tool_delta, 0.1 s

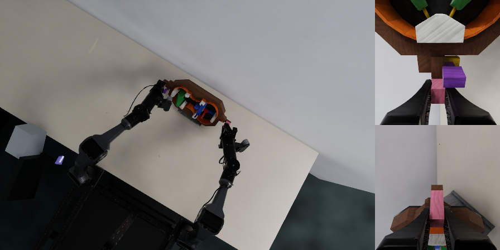R 186 1190 90, -3 53 85, -33 80 -51, 16. L -135 1191 302, 35 60 72, -33 79 -51, 16. Camera 1314, -1 100 8, 100 1 0

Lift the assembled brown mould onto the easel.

R498485493505500497484 L504481492506502499484
